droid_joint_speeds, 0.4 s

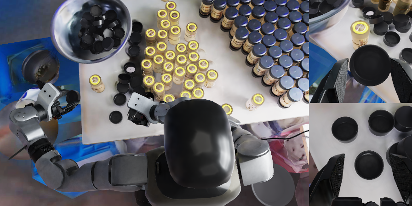R joints -46 -1 49 -8 49 71 -22, 208 137 54, 28 62 -73, 91 -42 -1, 53. L joints -4 66 21 32 -26 3 -84, 248 327 122, 56 -60 -57, -72 -69 2, 46. Camera -40 78 949, 29 -1 -96, -5 -100 -1

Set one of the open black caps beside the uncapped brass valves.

[0.09, 0.16, -0.08, 0.15, -0.02, 0.08, -0.22, 0.36, 0.00, 0.00, 0.00, 0.00, 0.00, 0.00, 0.00, 0.60]
